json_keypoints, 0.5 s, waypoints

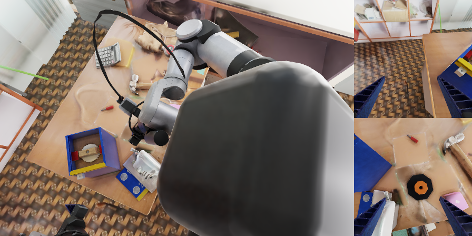R 317 -153 175, 47 -11 -87, -29 -96 -3, 103. L 443 222 226, 80 -12 -58, -14 -99 0, 103. Camera 131 17 889, 9 -31 -95, -96 -29 0
{"right": {"points": [260.6, -139.8, 280.0, 335.2, -94.5, 177.1, 299.1, -212.5, 173.1]}, "left": {"points": [346.1, 236.0, 295.6, 433.7, 161.2, 225.3, 451.6, 283.3, 225.9]}}

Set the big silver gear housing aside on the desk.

{"right": {"points": [217.6, 8.6, 239.0, 290.1, 43.1, 130.5, 238.7, -69.1, 130.8]}}
